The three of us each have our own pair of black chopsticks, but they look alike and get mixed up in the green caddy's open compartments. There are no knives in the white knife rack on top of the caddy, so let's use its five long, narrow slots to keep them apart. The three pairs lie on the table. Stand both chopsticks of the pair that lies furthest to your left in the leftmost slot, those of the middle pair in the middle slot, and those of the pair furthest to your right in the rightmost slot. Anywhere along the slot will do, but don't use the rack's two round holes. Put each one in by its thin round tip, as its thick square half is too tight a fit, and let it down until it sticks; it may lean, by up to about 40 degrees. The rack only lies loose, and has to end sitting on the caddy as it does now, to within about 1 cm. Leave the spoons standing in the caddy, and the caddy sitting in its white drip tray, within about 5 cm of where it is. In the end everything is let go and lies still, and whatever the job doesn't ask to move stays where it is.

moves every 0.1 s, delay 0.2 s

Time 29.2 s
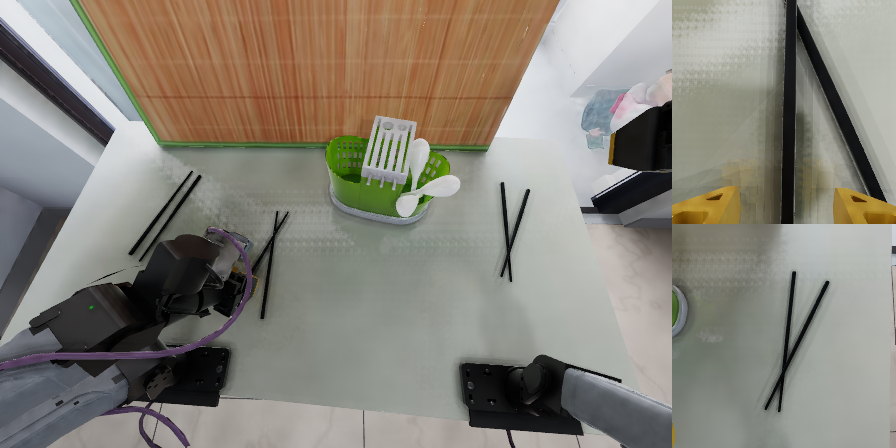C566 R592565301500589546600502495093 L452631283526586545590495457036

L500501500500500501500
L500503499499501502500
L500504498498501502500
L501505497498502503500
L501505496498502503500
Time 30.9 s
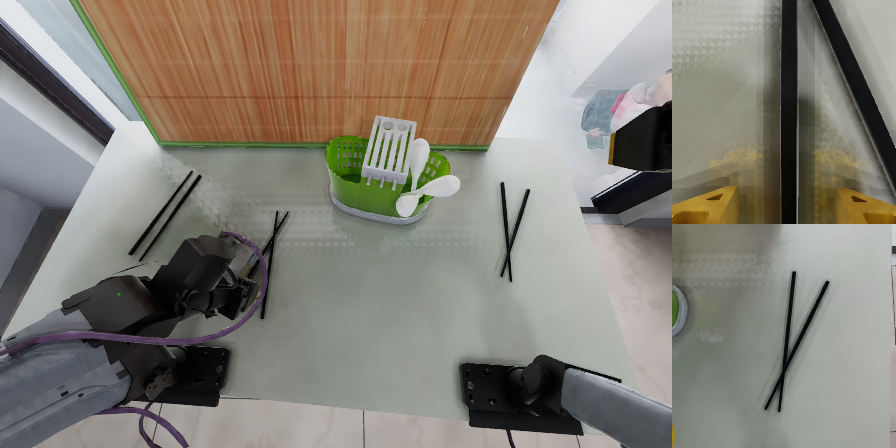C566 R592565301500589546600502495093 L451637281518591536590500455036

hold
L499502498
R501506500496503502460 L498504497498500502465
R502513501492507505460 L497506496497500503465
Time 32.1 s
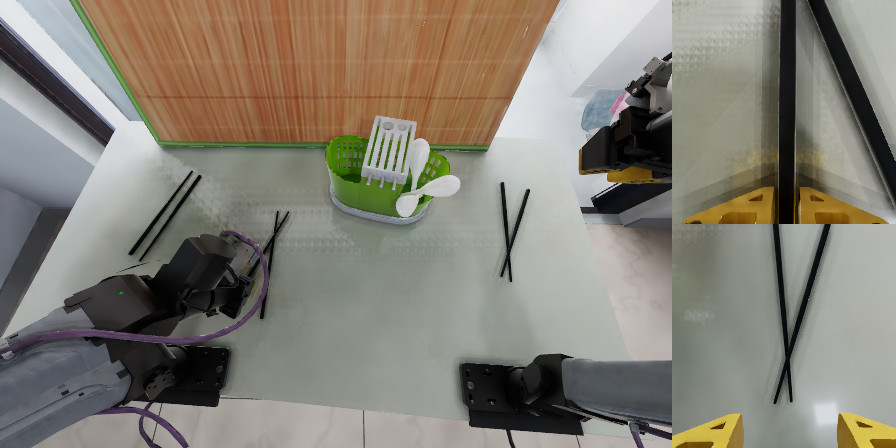C566 R598592311495599511596508472035 L452637281519591537590500455006

R519564522488516499500 L502468494493497498496
R519562519489515499500 L512450497491495491496
R516556514492513498500 L525436510490489481496
R513552509493511498500 L533431516488484474496
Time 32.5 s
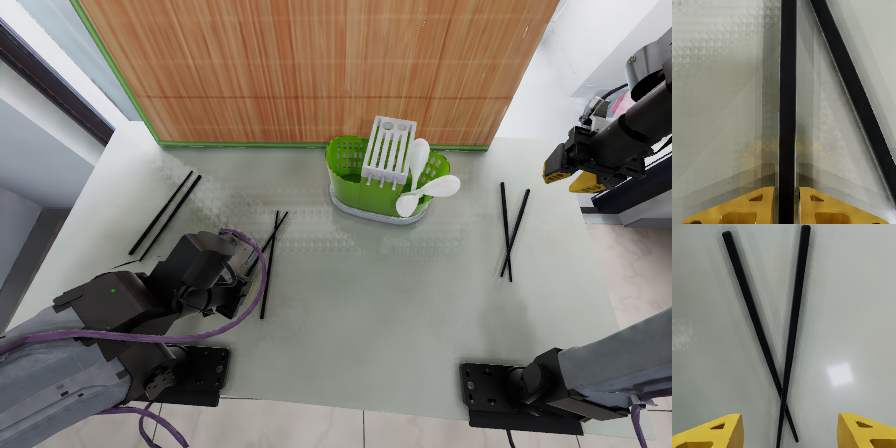C566 R603613320495600498591504458035 L452630282519592535590499456006

R510543503495508498500 L537431521483480471496
R507537499496506498500 L541432521480479469496
R501528495496503501500 L542432519476478469496
R496522492496501504500 L542433516473477469496
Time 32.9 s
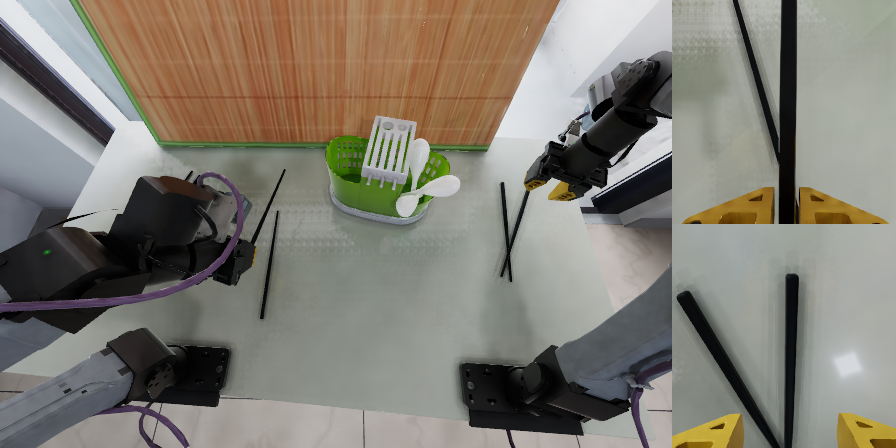C566 R605626324495600495587502451035 L463608293535587535593473474006

R496515492496501504500 L543430513470478469496
R496511492495501504500 L543432511467479469496
R497508492495501503500 L543435508463481470496
R497508492495501503500 L543437505461483471496
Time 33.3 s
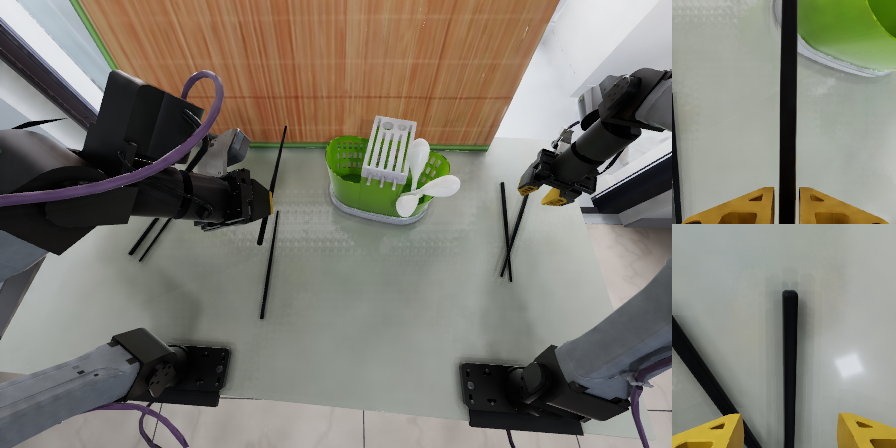C566 R605630324495600495587502451035 L476587303552580529583445502006

R497507492496501503500 L542440503458485473496
R497507492496501503500 L540444501457486474496
R497506492495501503500 L537448499455488475496
R497506491495501503500 L535451498454489476496
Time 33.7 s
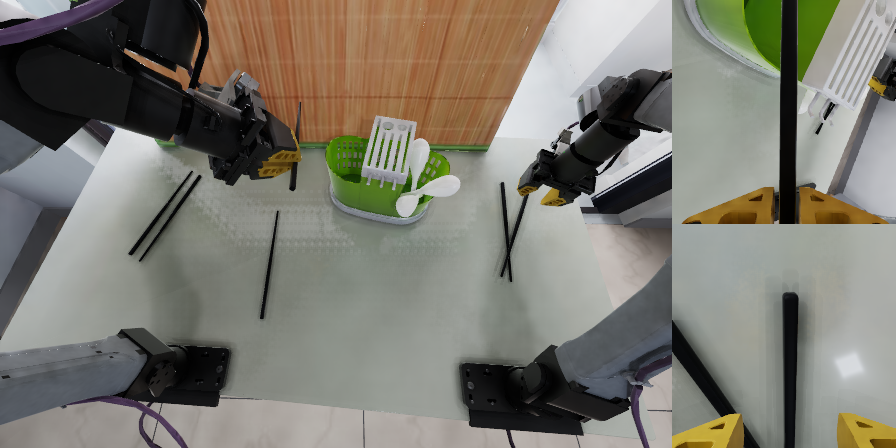C566 R605630324495600495587502451035 L489569310569571517563430534006

R497506491495501503500 L534448499453491477496
R497506491495501503500 L533446499453492477496
R497506491495501503500 L532443498454496477496
R497506491495501503500 L529442496455499477496
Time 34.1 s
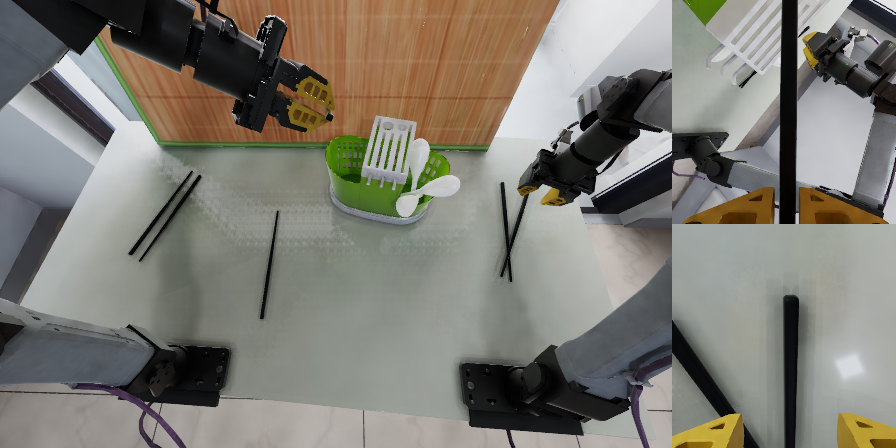C566 R605630324495600495587502451035 L501555316582557504542436564006

R497506491495501503500 L529454495459504480496
R497504491496500503500 L529467493462507484496
R497501492496500502500 L526490492468508490496
R497500492497500502500 L522505493474508495496
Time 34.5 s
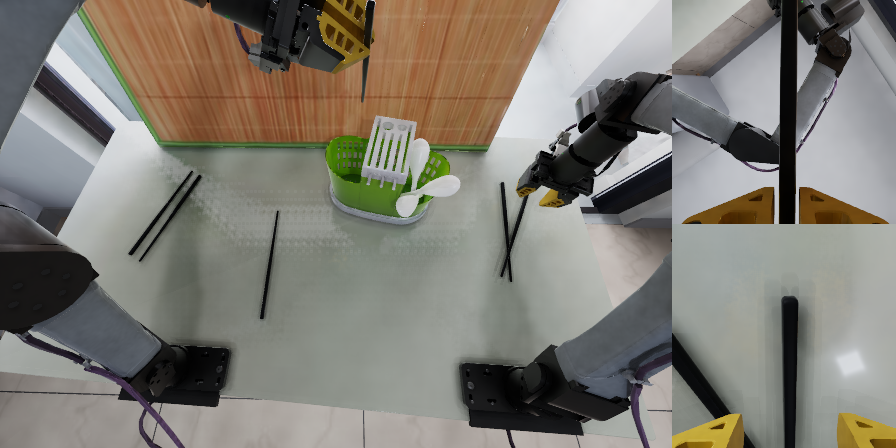C566 R605632324494600494587502451035 L511542319592539492528452583006

R497500492497500501500 L517510495485506498496
R497500492497500501500 L514510500493504499496
R497500492497500501500 L509504500497503499496
R497500493497500501500 L505499498498503498496
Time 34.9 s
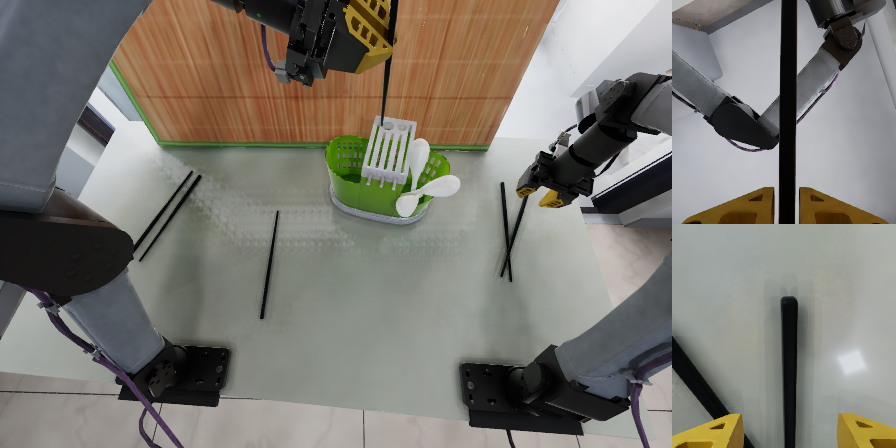C566 R605632323494600494587502451035 L516546320592536484529467590006

R497500493497500501500 L504497497498503498496
R497500493497500501500 L504496496499503498496
R497500493497500501500 L504496496498503498496
R497499493497500501500 L504496496498503498496
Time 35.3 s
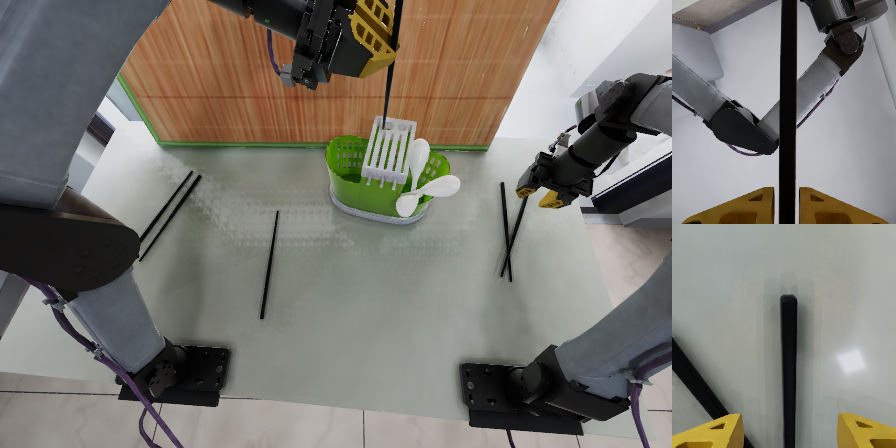C566 R605632323494600494587502451035 L517547320592536484529467590006

R497499493497500501500 L504497496498503498496
R497499493497500501500 L503497496498503498496
R497500494497500501500 L503497495498503498496
R497499494497500501500 L503497495498503498496
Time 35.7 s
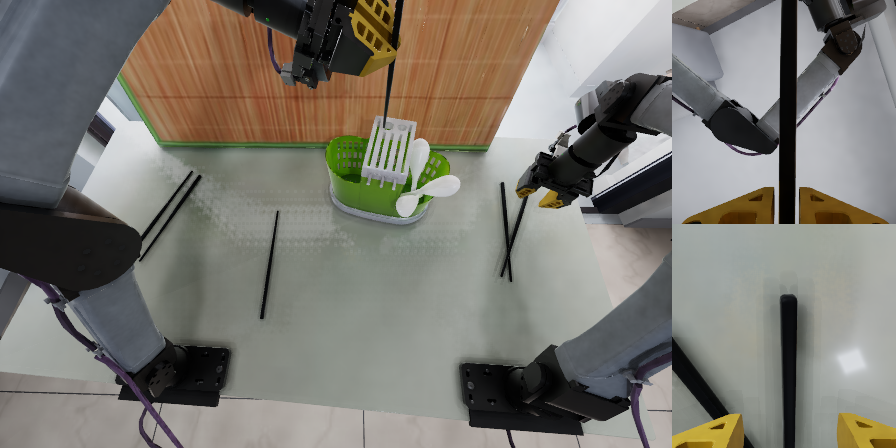C566 R605632323494600494587502451035 L517546321592536484529467590006

R498500494 L503497495498503498496
R498500495 L503497495498503498496
R498500496 L503497495498503498496
R498500496 L503497496498503498496
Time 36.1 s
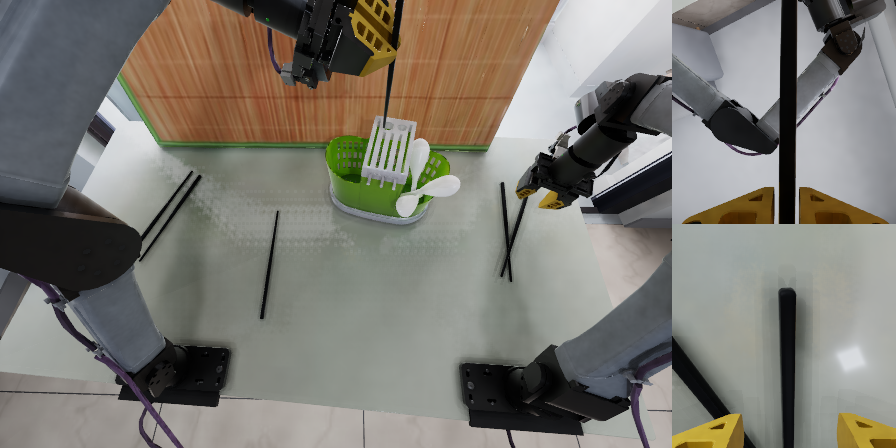C566 R605632323493600493587502450035 L517546321592536484529467590006

R498500496 L503497496498503498496
R498500496 L502497497498502499496
R498500496 L501497496498502499496
R498500497 L500497495498502499496
R499500497 L499499495497502499496
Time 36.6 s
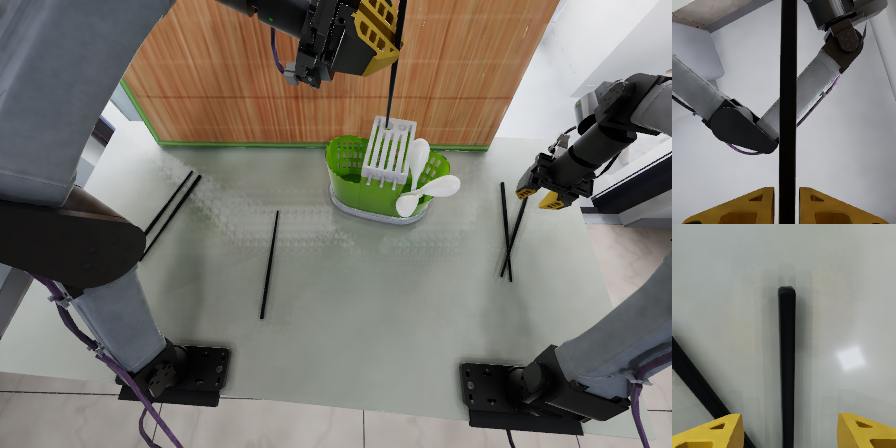C566 R605632322493599492587502450035 L518546321592536483529466589006

L499499495497502499496
L499499495497502499496
L499499495497502499496
L499499495497502499496
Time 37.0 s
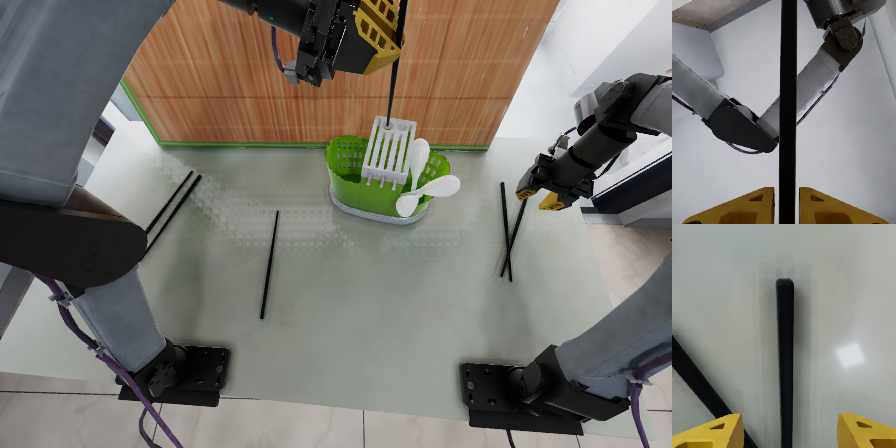C566 R605632322493599491587502450035 L518546321592535483530466589006

L499500496
L499500497
L499500497
L499501497
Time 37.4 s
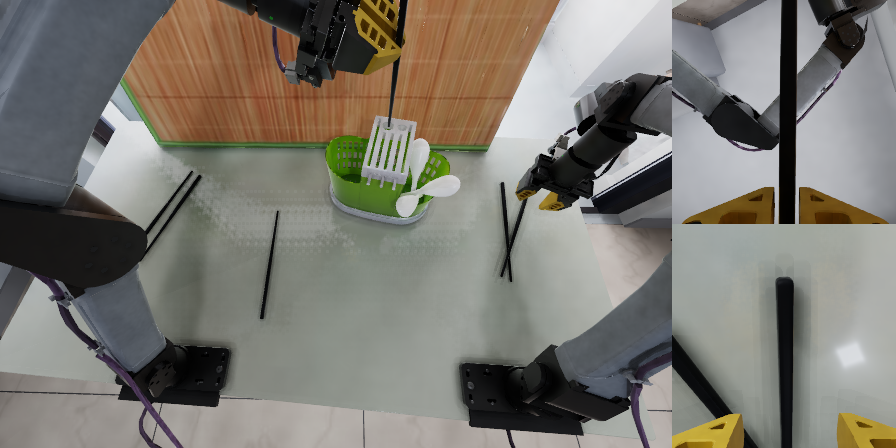C566 R605632322493599491587502450035 L518546320592535482530466589006

L502504498497501501496
L505508499497502501496
L507513500495502502496
L508517502494502502496
L505513501495501502496
L503511501496501502496
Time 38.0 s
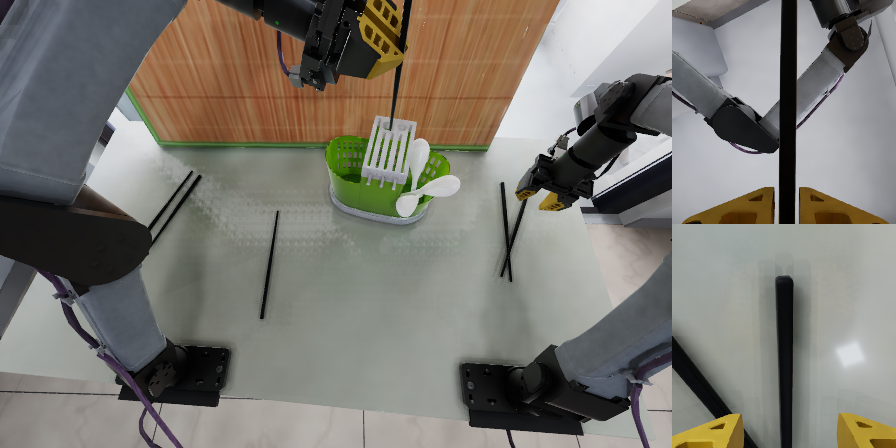C566 R605632322493599491587502450035 L519549321591535480532468589006

L503514502495500503496
L504516503495500503496
L504519504494501503496
L505522504493501504496
L506524505493500504496
L505526506492500505496
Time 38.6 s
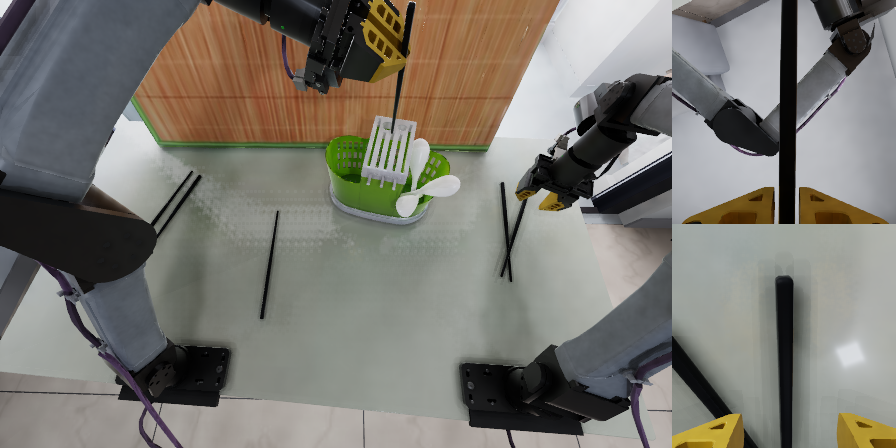C566 R605632322493599491587502450035 L520549321592534479532468589006

L503519503494500504496
L501511501496500503496
L500506500497500502496
L500505499498500502496
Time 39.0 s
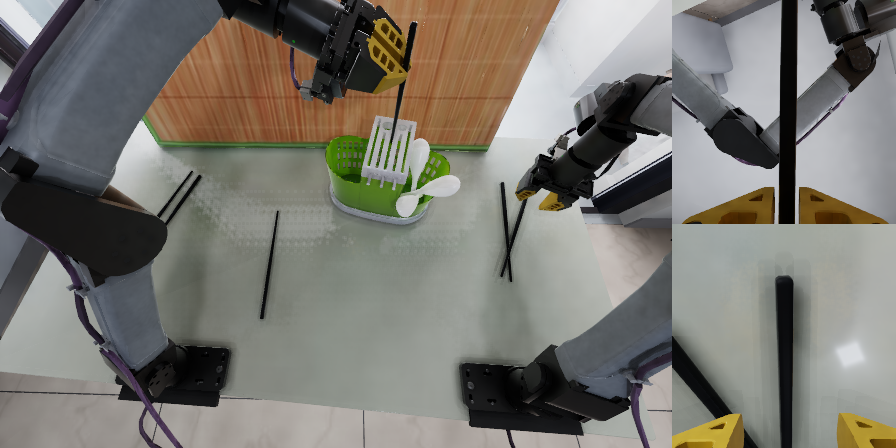C566 R605632322493599491587502450035 L521554322591536477533473590006

L500505499497499502496
L500505499497499502496
L499505499498500502496
L499504499
L499503499
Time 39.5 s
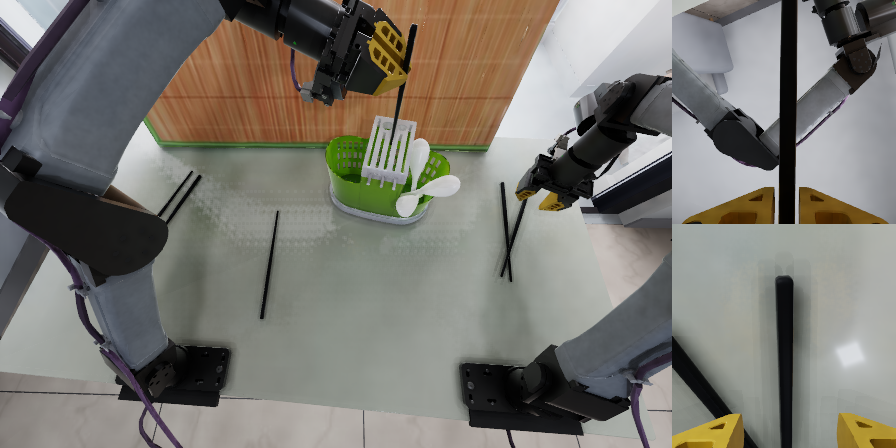C566 R605632322493599491587502450035 L521555322590536477533474591006

L499503499
L499503499
L499503499
L499503499
L499503499
L499503499
L499503499
L499503499
L499503500
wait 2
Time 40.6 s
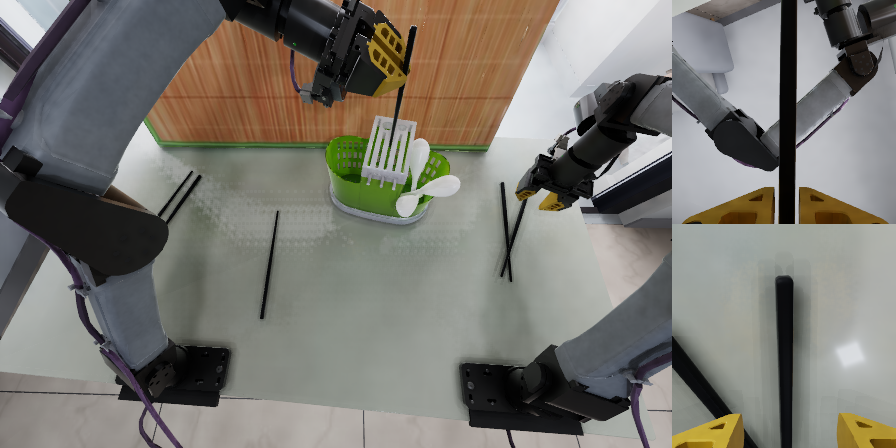C566 R605632322493599491587502450035 L521555322590536477533476591006

hold
hold
hold
hold
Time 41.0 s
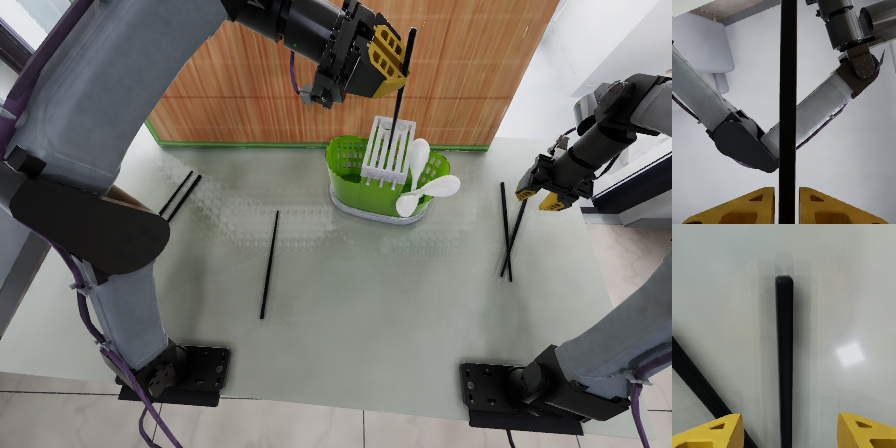C566 R605632322493599491587502450035 L521555322590537476534476591006

hold
L501502502
L502504503499499501496
L503506503
L503507504
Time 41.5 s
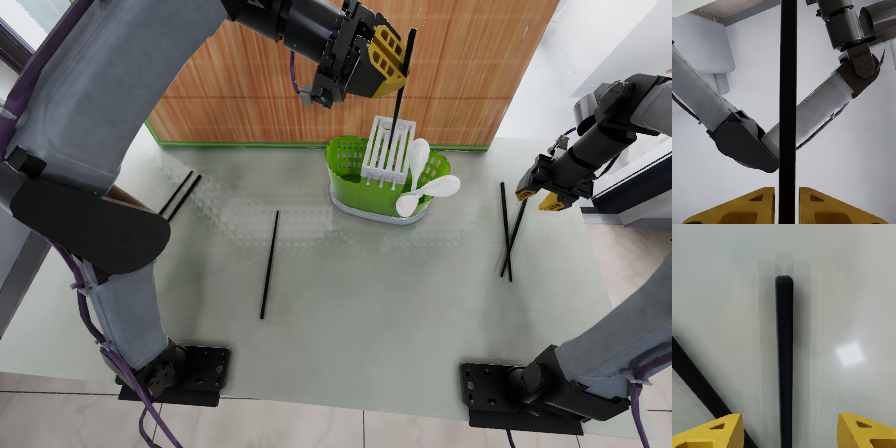C566 R605632322493599491587502450035 L521556322590537476534476591006

L504507504499500501496
L504509504
L505510505498500501496
L504509503
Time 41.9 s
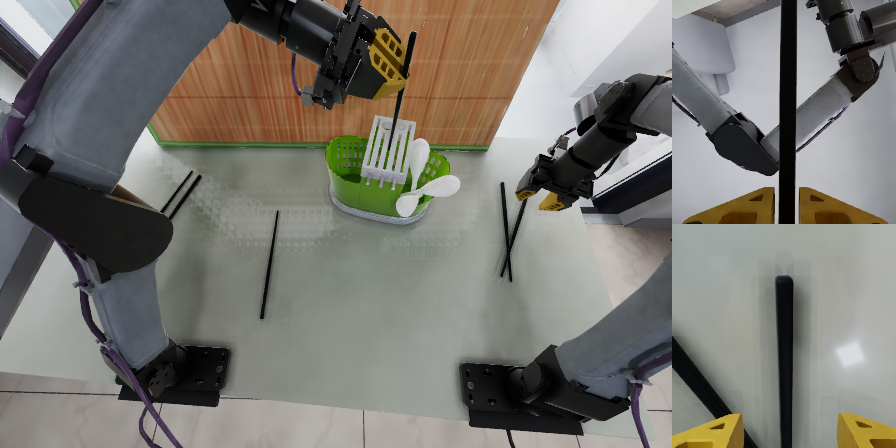C566 R605632322493599491587502450035 L522558323590537476534477591006

L503507502498500501496
L503507503
L504508503
L503508503498500501496
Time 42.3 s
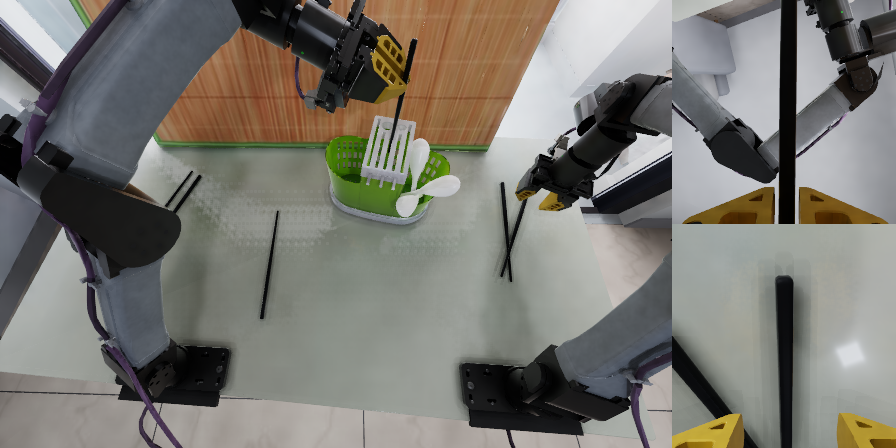C566 R605632322493599491587502450035 L523560324589538475534479592006

L503507503
L503507503
L503507502499500501496
L503507502499500501496
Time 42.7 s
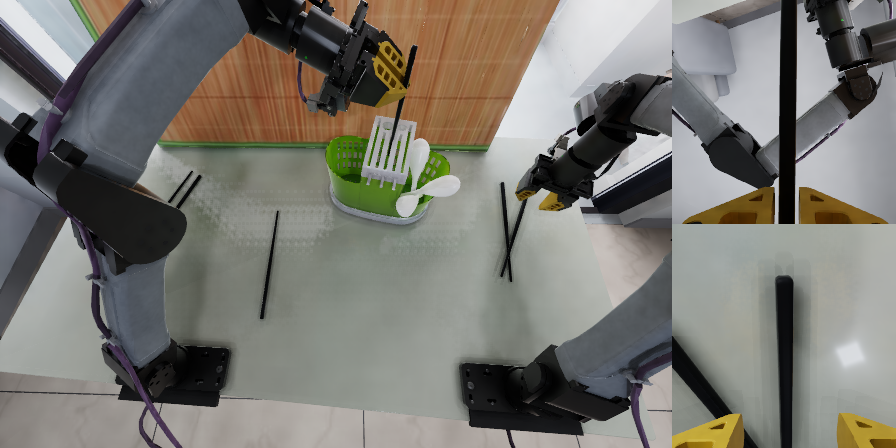C566 R605632322493599491587502450035 L523563325589538475534481592006

L503508503498500501496
L503508503
L502507503498499501496
L502507502
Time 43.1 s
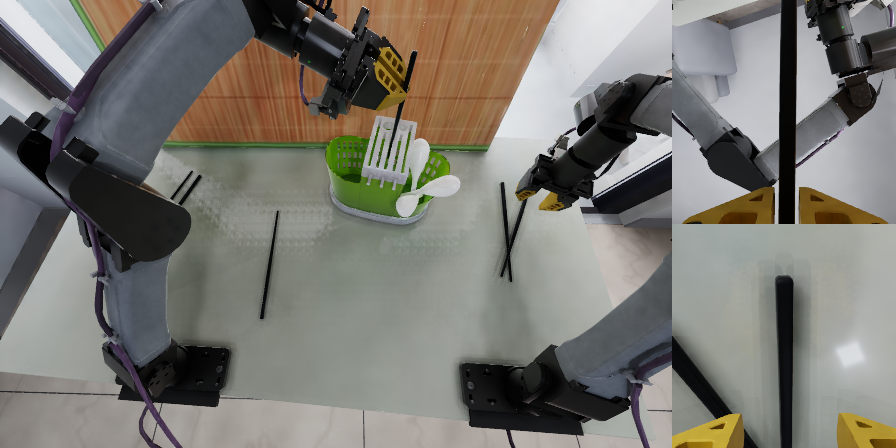C566 R605632322493599491587502450035 L524565326589539474535482592006

R499501501 L502508503
R497503501499499500500 L502510504498499502496
R496505500 L503510504
R496506500498499501500 L503511505498499502496
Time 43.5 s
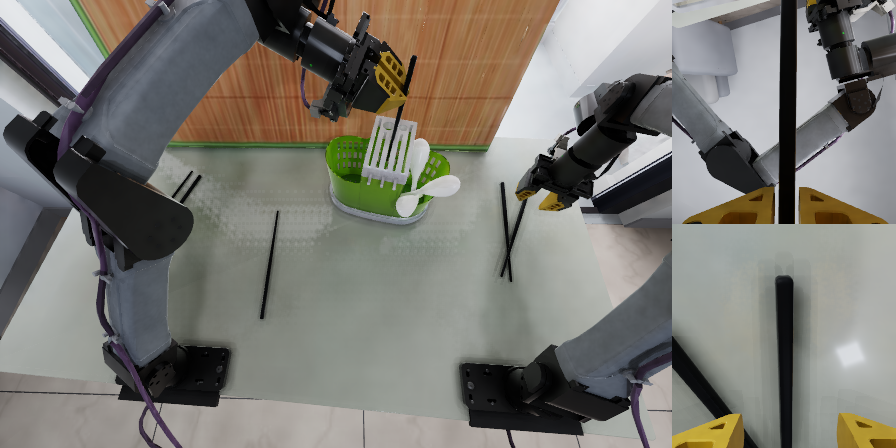C566 R605632322493599491587502450035 L524566326588539474535483592006

R495508500 L503510504
R494509501498498501500 L503509504498499501496
R494511500497498501500 L502508503
R495512500497498501500 L503509504498500501496
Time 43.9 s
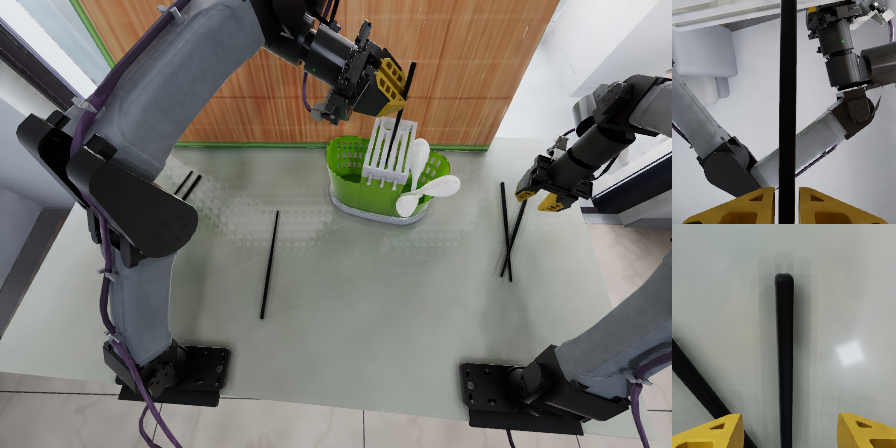C566 R604632321493599490587502451035 L524569327588540473535485593006

R496513499496499501500 L503512504497500501496
R497512499496499501500 L503513505497499502496
R497512499497499501500 L501508502
R497511499497499501500 L501504501
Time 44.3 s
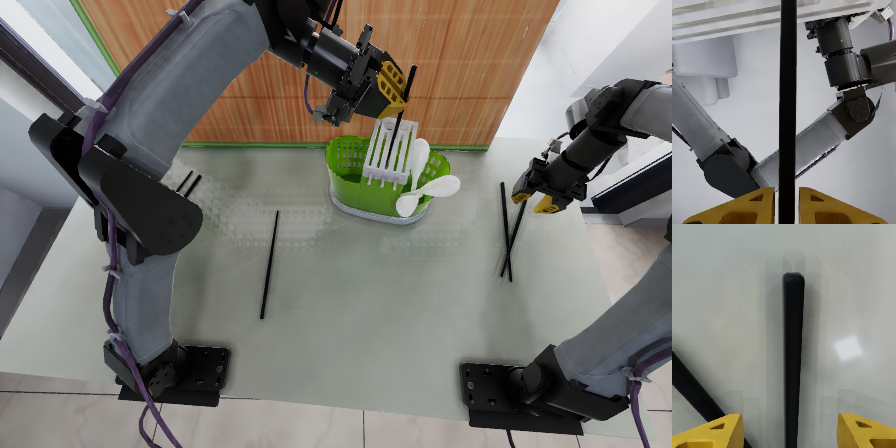C566 R603635321492599487587501451035 L525571328587540473535487593006

R497511499497499501500 L500504501
R497512498497499501500 L500504501
R497513498496499501500 L501504500
R497512498496499501500 L501504501
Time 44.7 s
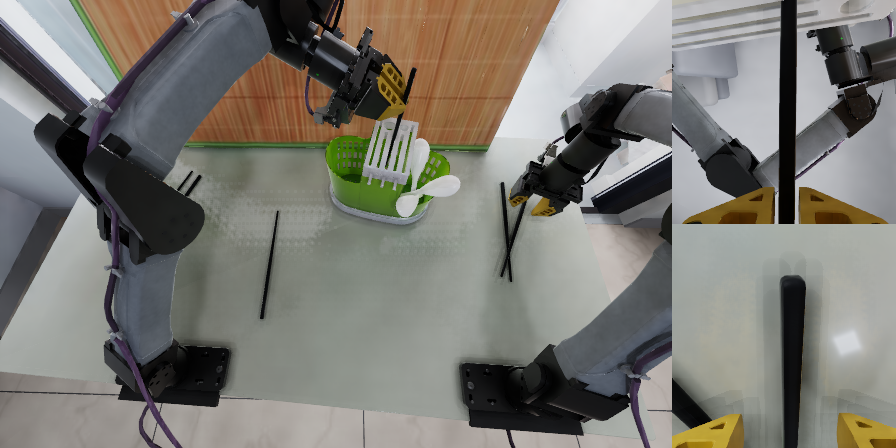C566 R603637320491598485587500451035 L525571328587540473535487593006

R497513498496499501500 L500504501
R500500500500500500500 L500500500500500500496
hold
R500500500
R500499500
R500498500
R500497500
R500497500
R500499500499500500466 L500500500500500500530
R500501499499500500466 L500500500500500500530
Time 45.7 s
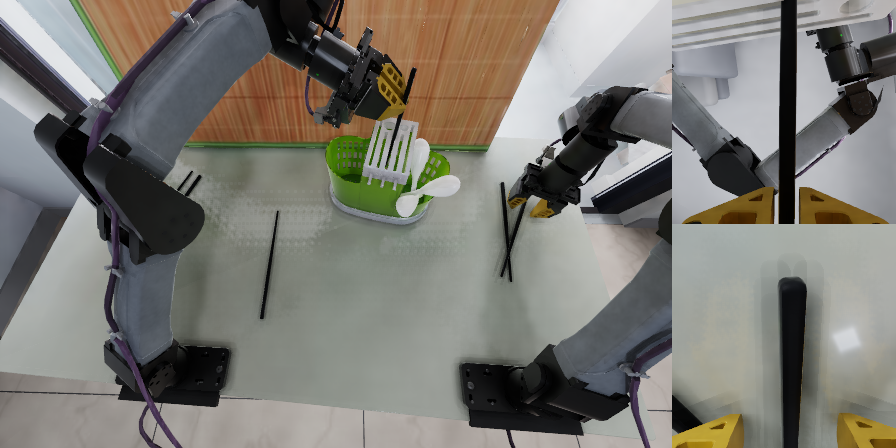C566 R603638320491598484587500451035 L525571328587540473535487593006

R500501499499500500486 L500500500500500500521
R500501500499500500495
R500501500499500500495 L491500503499498501500
R500501500499500500495 L483501506498496502500
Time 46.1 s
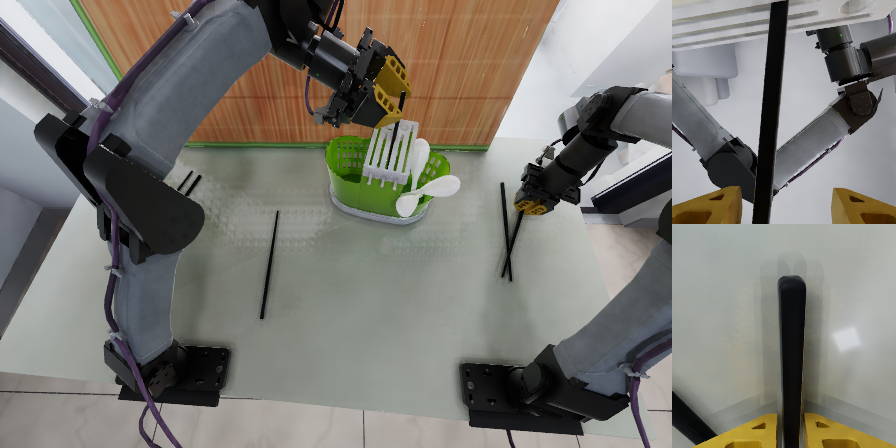C566 R603638320491598484587500451006 L525571328587540473535487593034

R500499500 L468508506502492508500
R501497501500500500495 L454514504506490514500
R500487499499500500495 L451513491517492520500
R499477498499500501495 L456507477525498523500
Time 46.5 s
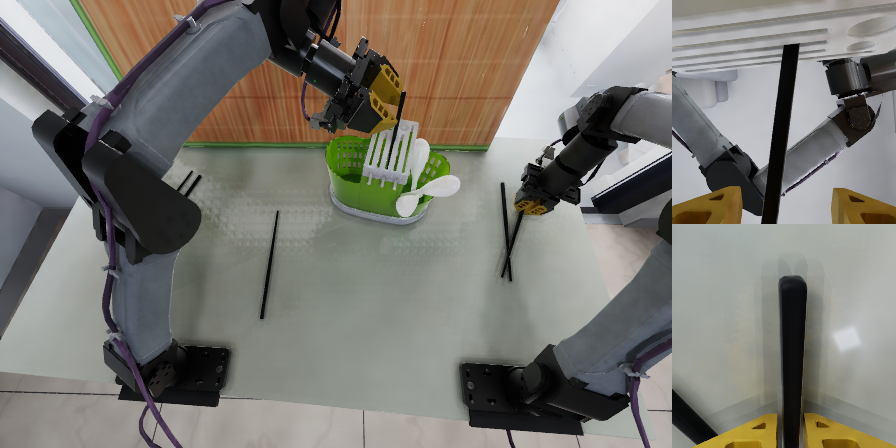C566 R603638319491598484587500451006 L520579329585546475532493595034

R492460503504497504495 L463508467531503525500
R487444509510494508495 L468513467533506525500
R479432520523488510495 L470518470534508525500
R474424529534482511495 L469518478536508525500
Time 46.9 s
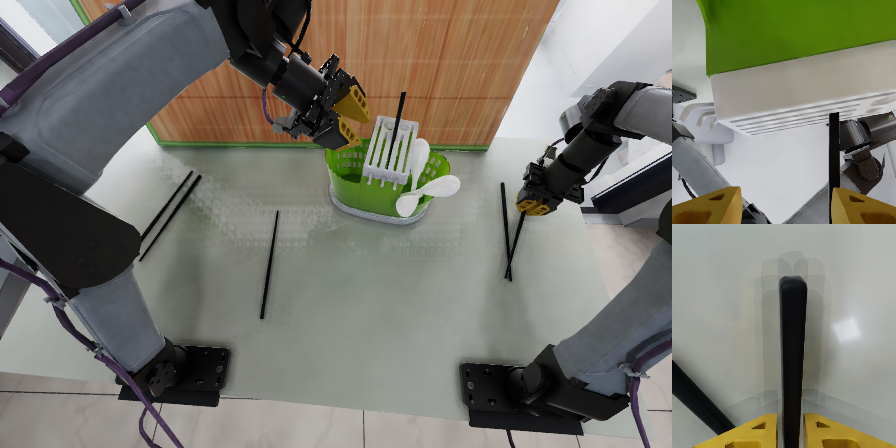C566 R601633318487597481587502451006 L508582321572568488536479591034

R469425530539477510495 L468516484538509523500
R466432528539474509495 L467515486538510522500
R465442526539472507495 L467516486538512522500
R467446526540471506495 L467517486537513522500
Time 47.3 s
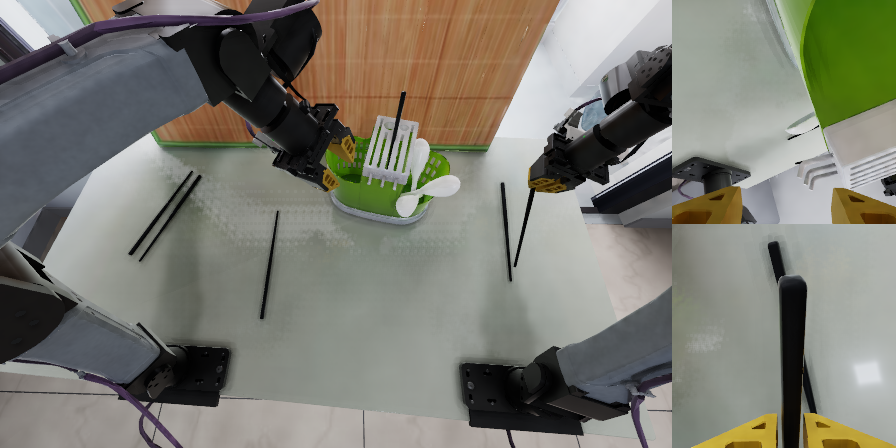C566 R594612324478597508592523468006 L499590310551586501554467577034

R469444526541471503495 L467519486537514522500
R470440528544470501495 L466520486536515521500
R471438528545470498495 L466521487536516520500
R471438526546470496495 L466521488536517519500
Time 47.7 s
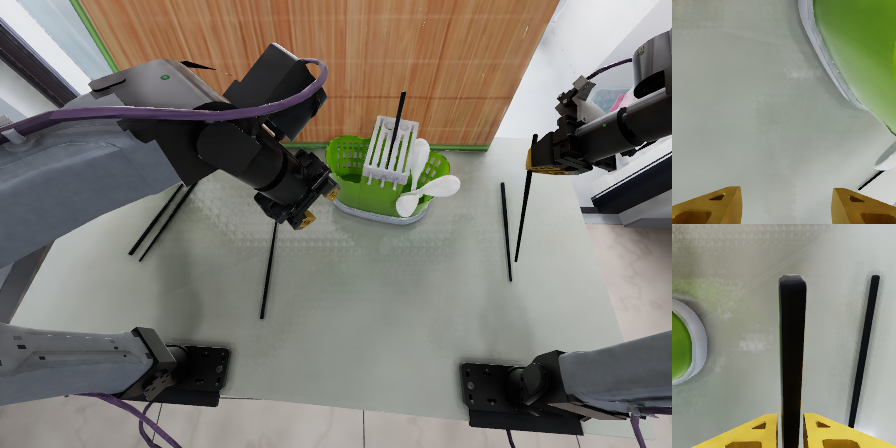C566 R585600326468590528594534499006 L490599299533593518575463555034

R472437525546471494495 L464524487535518519500
R472436523547471493495 L462526485534519519500
R472433522548471492495 L461529486530519518500
R472431519549472492495 L461530486527518517500
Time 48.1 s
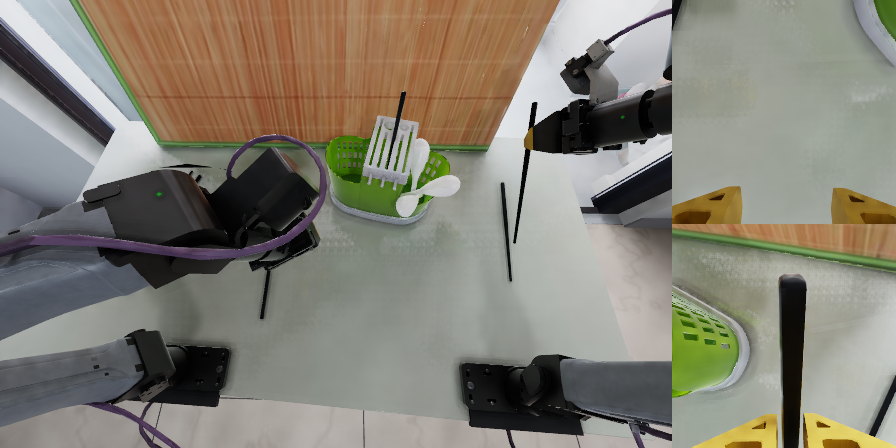C566 R577587329459579547591528532006 L479610288519592535592471526034

R472428517550473491495 L466529492522515514500
R471426514551473491495 L470528495519512512500
R469422510552474491495 L481524503516507507500
R467419506553474491495 L488522506513504503500
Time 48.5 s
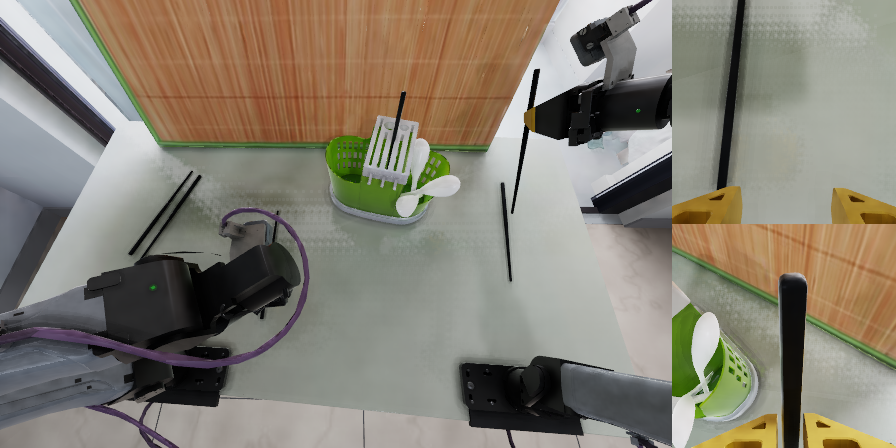C566 R570574331450562560581509558006 L468622280511588546599487501034

R464415499553475494495 L495517505508501499500
R461411493553474496495 L497514501503499497500
R456409482548473504495 L499508502503499497500
R451407472543471511495 L499505502503498498500
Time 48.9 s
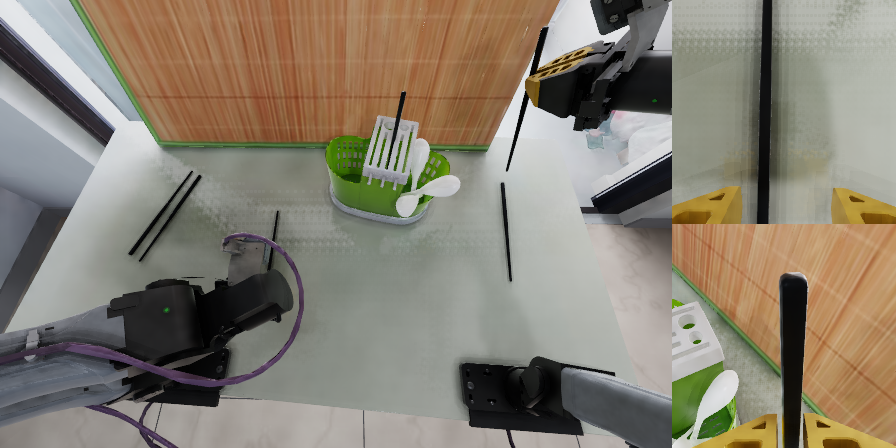C566 R561559331438541567567483572006 L464630278510587549600491496034

R449417462533469515495 L499503502502498498500
R449425455526467516495 L499503502502498498500
R455446461517469514495 L498502503503498498500
R460464468511471512495 L498502503503498498500
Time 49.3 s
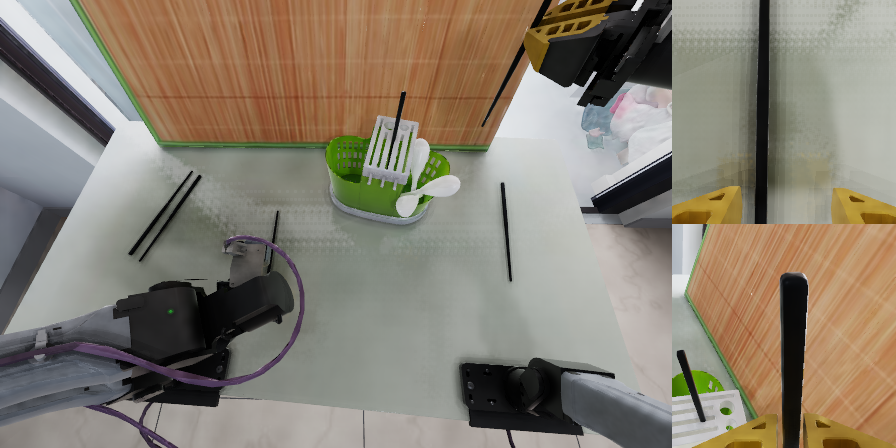C566 R547541324418515556551472582006 L465630278510587548600491496034

R470483483506479508495 L498502502503498498500
R478496496503485505495 L498502502502498498500
R488503506503493502495 L498502502502498498500
R494504510504499500495 L497502502502498498500
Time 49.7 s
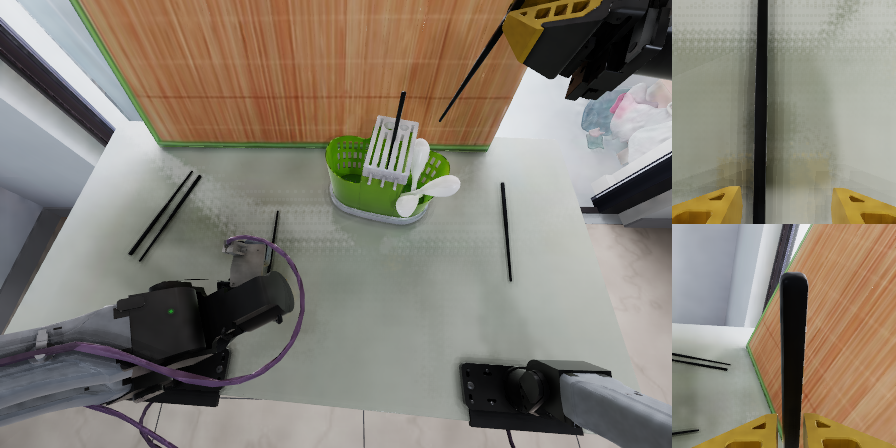C566 R537537318407505536534477591006 L465630278510587549600491496034

R497497506507500499495 L497502502503498498500
R497490502509500499495 L498502502503498498500
R498489502509501499495 L497502502502498498500
R498489501509501499495 L497502503502498498500
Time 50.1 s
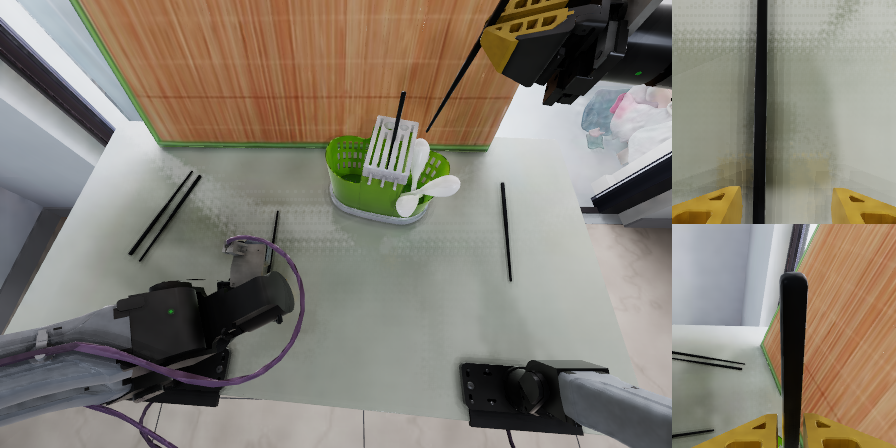C566 R535540320406506534532482593006 L465630278510587549599491496034

R498489501509501499495 L497502502502498498500
R498489501509501499495 L497502502502498498500
R498489501509500499495 L497502502502498498500
R499489501509500499495 L497502503502498498500
R499489501509501499495 L497502502502498498500
R499489502509501499495 L497502502502498498500
R499489502509501499495 L498502502502498498500
R499489502509501499495 L497502503502498498500
R499489501509501499495 L497502502502498498500
R499489502510501499495 L497502502502498498500
R499489502509501499495 L498502502502498498500
R499489502509501499495 L497502503502498498500
R499488501510501499495 L497502503502498498500
R499489501509501499495 L497502502502498498500
R499489501509501499495 L498502502502498498500
R499489501509501499495 L498502502502498498500
R499488501510501499495 L497502503502498498500
R499489501509501499495 L497502502502498498500
R499489501509500499495 L497502502502498498500
R499489501509500500495 L497502502502498498500
R499489501509500500495 L497502503502498498500
R496490503508500500495 L497502503502498498500
R493491505508499499495 L497502502502498498500
R491492506507498499495 L498502502502498498500
R494490506508499500495 L498502502502498498500
R496488505508499500495 L497502502503498498500
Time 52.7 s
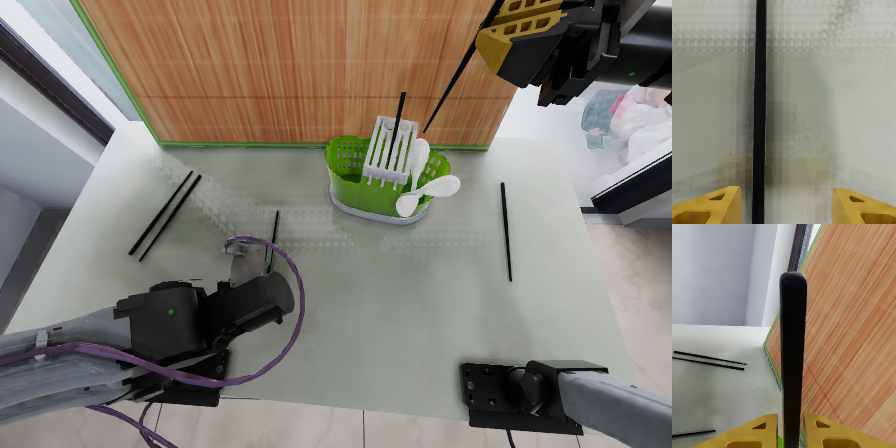C566 R534542321405507532530483594006 L465630278510587549599491496034

R496487504509500500495 L497502502502498498500
R495488506508499500495 L497502503502498498500
R496487505509500500495 L497502503502498498500
R498485504509500500495 L497502502502498498500
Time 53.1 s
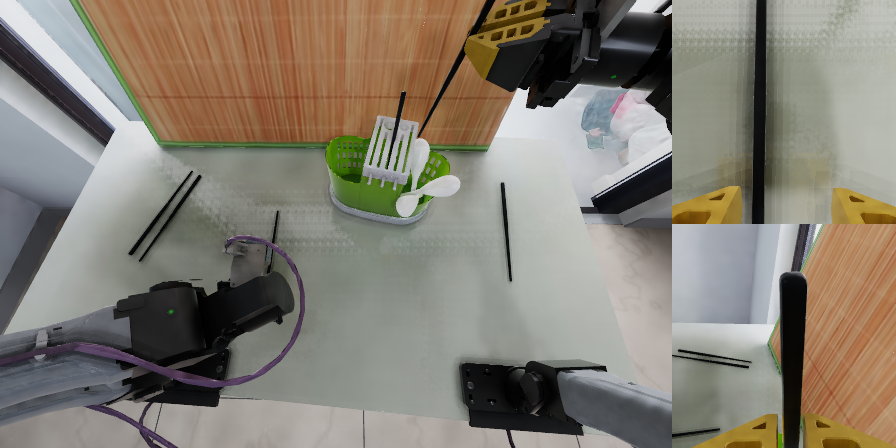C566 R532544322405508530529485594006 L465630278510587549599491496034

R499482503510501500495 L498502502502498498500
R499482502511500500495 L498502502502498498500
R498482502511500500495 L497502503502498498500
R498482502511500500495 L497502503502498498500
R499482502510500500495 L497502502502498498500
R499482502510501500495 L498502502502498498500
R499482502510501500495 L498502502502498498500
R499482502511501500495 L497502503502498498500
R499482502511500500495 L497502503502498498500
R499482502510500500495 L497502502502498498500
R499482502511500500495 L498502502502498498500
R499482502510500500495 L498502502502498498500
R499482502510500500495 L497502503502498498500
R499482502510500500495 L497502503502498498500
R499482502510500500495 L497502502502498498500
R499482502510500500495 L498502502502498498500
R499484501510500500495 L498502502502498498500
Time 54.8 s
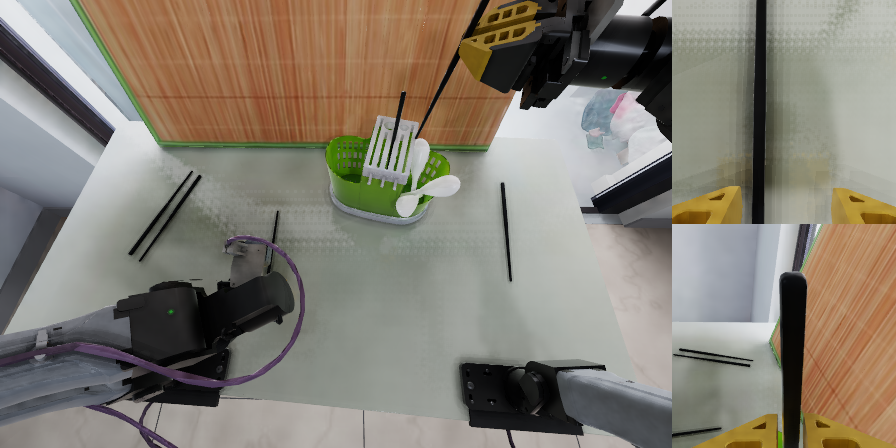C566 R532544323405508531529485594006 L465630278510587549599491496034

R499489501508500500495 L497502502503498498500
R499495500505500500495 L497502502502498498500
R499497500503501500495 L497502503502498498500
R500498500 L497502503502498498500
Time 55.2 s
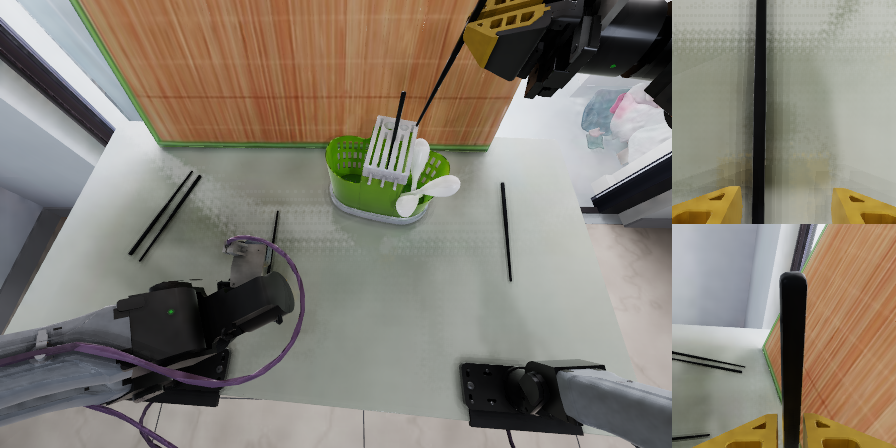C566 R532541323405506531529479593006 L465630278510587549599491496034

L497502502502498498500
L498502502502498498500
L498502502502498498500
R500501500 L497502503502498498500
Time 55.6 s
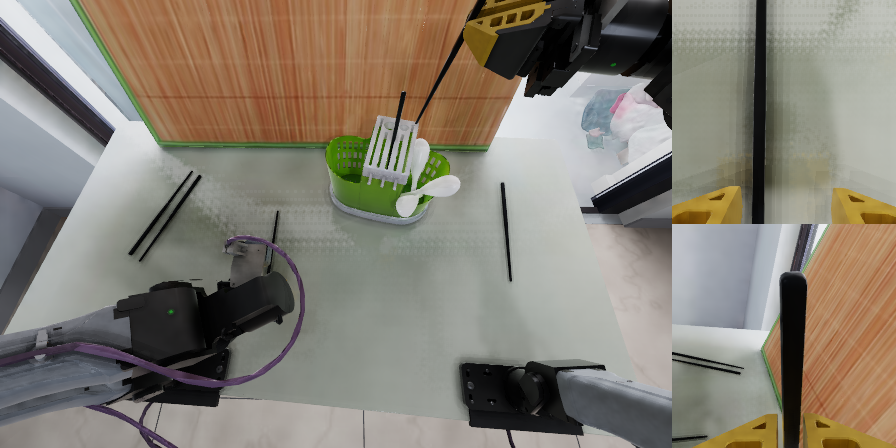C566 R532540323405505531529478593006 L465630278510587549599491496034

R499503501500500500495 L497502503502498498500
R499506503498500500495 L497502502502498498500
R499511504497500500495 L498502502502498498500
R499516507495500499495 L498502502503498498500
R499519508494500499495 L497502503503498498500
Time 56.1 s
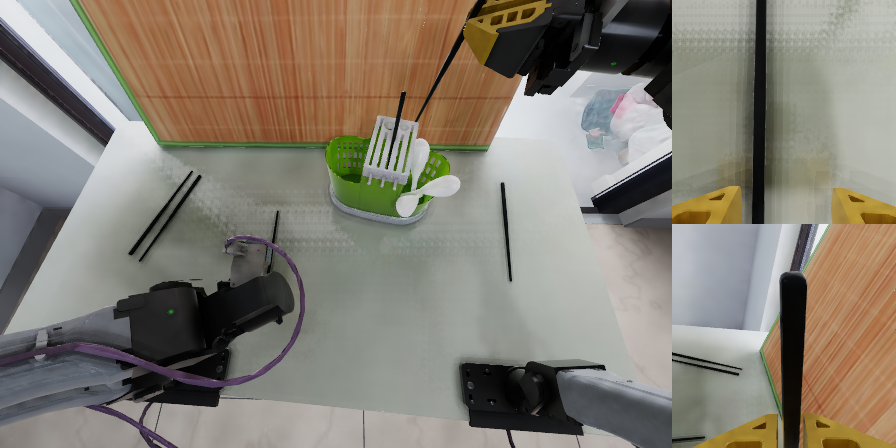C566 R532540323405505531529477593006 L465630278510587549599491496034

R499518507494500499495 L497502503502498498500
R499517506494500500495 L497502503502498498500
R499516504494500500495 L497502502502498498500
R498518505494500500495 L497502502502498498500
